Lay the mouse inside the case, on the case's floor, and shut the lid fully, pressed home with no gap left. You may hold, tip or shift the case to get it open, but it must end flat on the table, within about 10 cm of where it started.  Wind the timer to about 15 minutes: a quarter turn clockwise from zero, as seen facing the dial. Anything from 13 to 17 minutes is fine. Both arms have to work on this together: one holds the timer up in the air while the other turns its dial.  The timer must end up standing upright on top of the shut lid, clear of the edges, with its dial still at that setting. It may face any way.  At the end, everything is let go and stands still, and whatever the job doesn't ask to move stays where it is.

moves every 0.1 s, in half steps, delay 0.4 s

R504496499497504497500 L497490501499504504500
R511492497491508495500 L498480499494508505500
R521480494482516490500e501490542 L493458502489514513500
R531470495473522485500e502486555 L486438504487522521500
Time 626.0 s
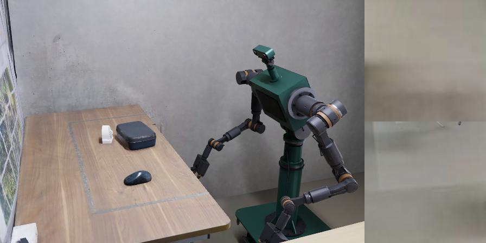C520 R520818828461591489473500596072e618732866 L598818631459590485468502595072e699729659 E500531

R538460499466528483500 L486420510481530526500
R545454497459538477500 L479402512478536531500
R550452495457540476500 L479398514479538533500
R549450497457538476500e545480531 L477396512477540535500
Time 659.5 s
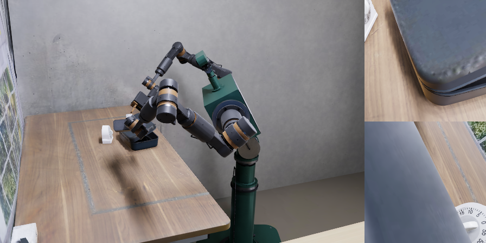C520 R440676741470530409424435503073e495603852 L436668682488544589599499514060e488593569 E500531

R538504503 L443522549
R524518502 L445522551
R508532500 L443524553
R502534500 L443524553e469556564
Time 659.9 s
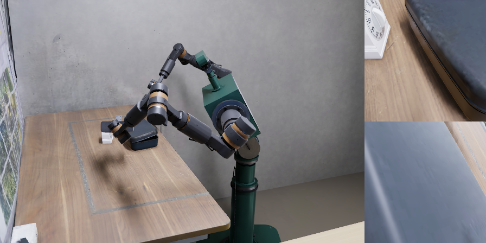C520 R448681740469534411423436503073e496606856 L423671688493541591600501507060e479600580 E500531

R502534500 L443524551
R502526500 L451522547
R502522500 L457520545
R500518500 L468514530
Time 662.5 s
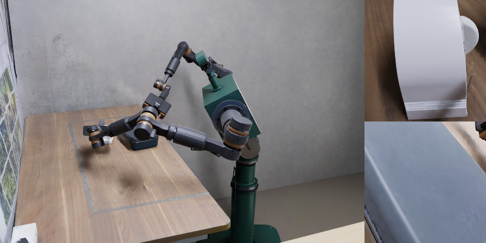C520 R455674748467530410413454517073e505602862 L398688716497541591600501503060e466633617 E500531

hold
hold
hold
L500500500500500500460
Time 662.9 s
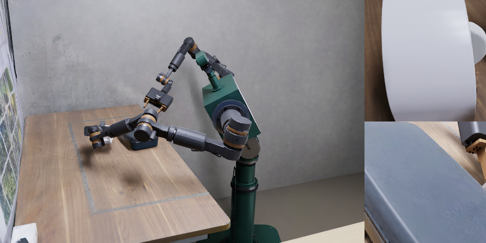C520 R456669751466529411411461522073e512597863 L398689719497542591600501503060e466636620 E500531

L500500500500500500460
L500500500500500500468
L500500500500500500479
L500500500500500500483
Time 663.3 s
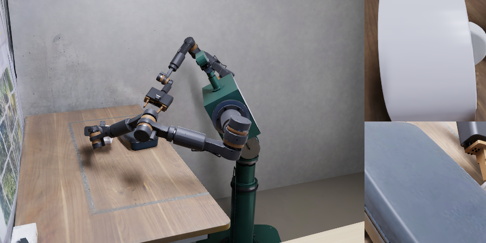C520 R457669752466529411411461522073e513597863 L398690720497542591600501502055e466636620 E500531

L500500500500500500484
L500500500500500500484
L500492500
L500486500
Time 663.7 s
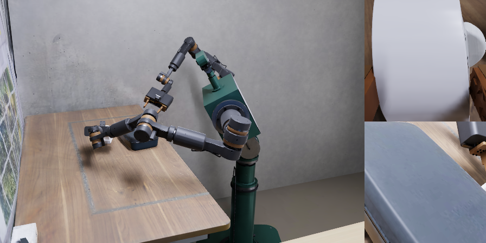C520 R457669752466529411411461522073e513597863 L398690720497542591600501502036e466636620 E500531

R498500496 L500468500
R496500494498502498500 L500452500
R482494478494510496494 L498430502
R469490463492516494494 L498416502
R453486441486524488487 L502418486498492500490
R441482425482532486489 L503426472498484500490
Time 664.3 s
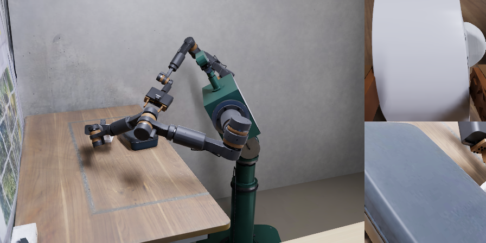C520 R456668751465528411411461522073e512597863 L399686720498542591600500502036e467633620 E500531

R469494453490518490495 L504454482500492500490
R461494443490522488487 L507474458500478502490
R429480417482536484488 L513482426500458502490
R430486404484536482484 L520474416502458500490e531442359
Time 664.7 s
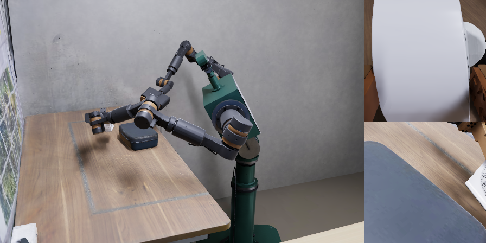C520 R447664743451522416415468541061e505602861 L400671720496543590600499505036e469620617 E500531

R431482402482536484488 L518474416502458500490e520496345
R444482413484530486487 L514484428502464498490
R454486425488526488491 L515490444504472498490
R469488449492516494493 L509494466502482500490
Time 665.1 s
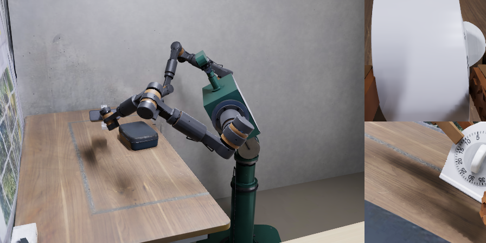C520 R432662726432520429427487567042e489600839 L402665706471543585595501532036e473607596 E500531

R486492468496508498500 L508500480504490496490
R492496488 L502498492
R500500496
hold
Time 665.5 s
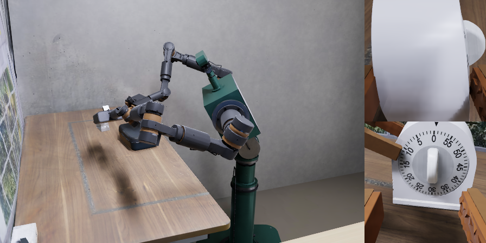C520 R421658710422519441439499579030e480597817 L403663692452543576585501553036e475615572 E500531

hold
hold
R492504496
R486508492
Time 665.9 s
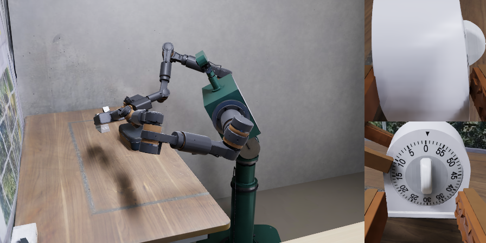C520 R419657708420519443442500582028e479597811 L404662690450543575583500556036e475621567 E500531

R472518484504504502500
R458524477506508504500
R462522475504506504500
R466520476504504502500
R470514482
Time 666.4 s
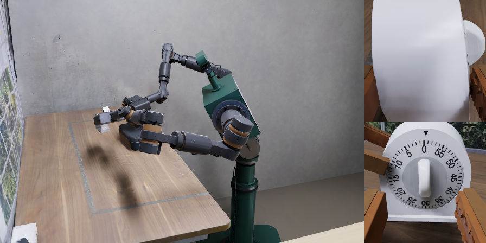C520 R416658707419519444443499582028e478598810 L404662690450543575583500555036e475621567 E500531

R476508484
R480504488
R484504490
R492502494500500502480
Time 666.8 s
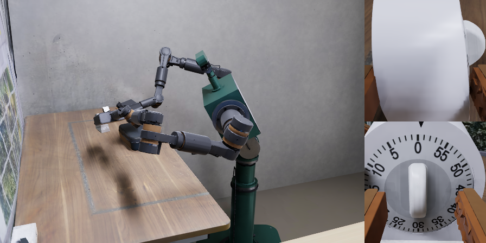C520 R408663702417519448447495584028e475602802 L404662690450543575583500555036e475621568 E500531

R498500500500500500480
R500500502500500500489
hold
hold
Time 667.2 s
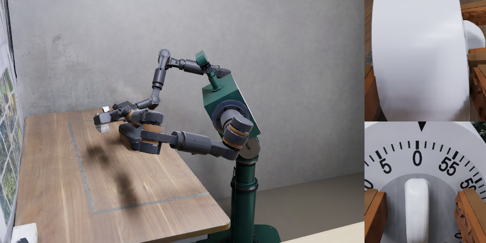C520 R404664700417519448446495584023e474605800 L404662690450543575583500555036e475621568 E500531

hold
hold
hold
hold
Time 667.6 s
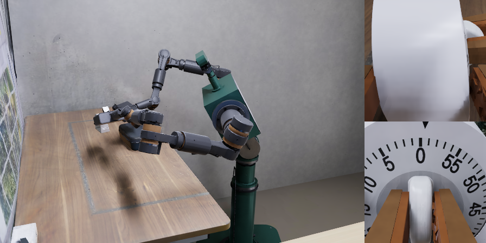C520 R404664700417519448446495584008e474605799 L404662690450543575583500556036e475621568 E500531

hold
R500500500496500496500
R500500500490502494500
R500500500480506488500
R500502500470506480500
R500500500460508475500
R500500502452512469500
R500502502450512467500
R500502502450512469500
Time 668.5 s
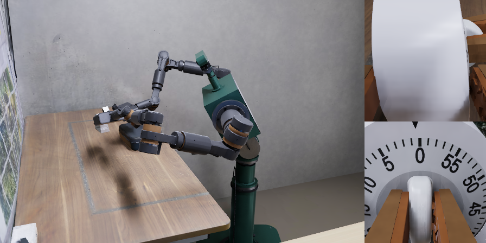C520 R404664699417518448450513585008e472610802 L403662690450543575583500556036e475621567 E500531

R500500500448512469500
R500502500448512467500
R500502500448512467500e496526510
R500500500448510469500e498514506
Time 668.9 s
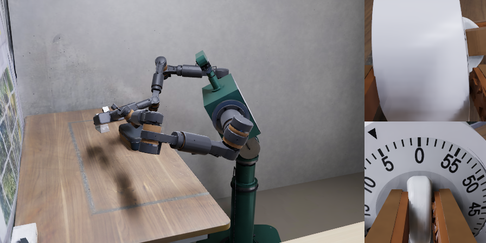C520 R404664700416519448463550578008e469619808 L404662690450543575583500556036e475621567 E500531

R502498500452510471500
R500500502452512469500
R500500500458510473500e500514504
R502500500466506478500e502492500
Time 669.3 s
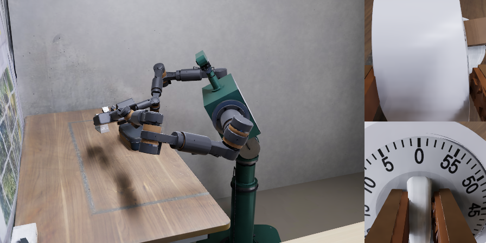C520 R403665700416519449487585552008e467629811 L403662690450543575583500556036e475621567 E500531

R500498500480504488500
R500500500488502492500
R502498500494502496500e502482496
Re502476494
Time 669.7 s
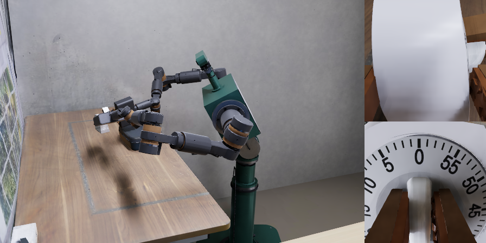C520 R404665700416520449511597520008e466634813 L404663690450543575583500556036e475621567 E500531

hold
hold
R500500500500498500519
R500500500500500500519
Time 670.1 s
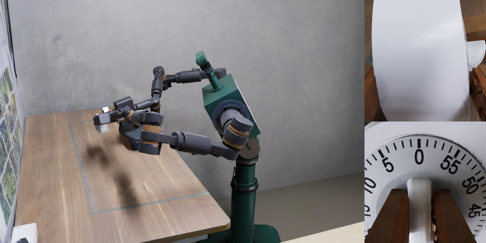C520 R404665700416520449516598511008e466633813 L404663690450543575583500556036e475621567 E500531

R498500502500502500511
hold
hold
hold
